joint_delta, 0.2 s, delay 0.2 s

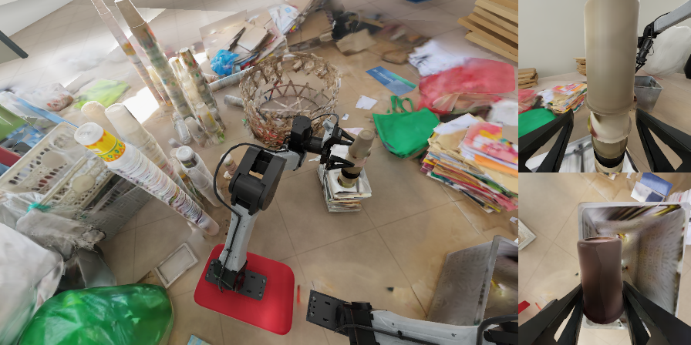R joints -73 121 107 -67 -14 -53, 174 -585 360, 29 -8 -95, -31 -95 -1, 51. L joints -14 134 85 51 81 -1, 454 -112 405, -9 -100 1, -100 9 -1, 87. Camera 42 0 948, 44 26 -86, 29 -95 -14

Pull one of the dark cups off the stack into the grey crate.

R488667688414591482498 L539503484541548477501
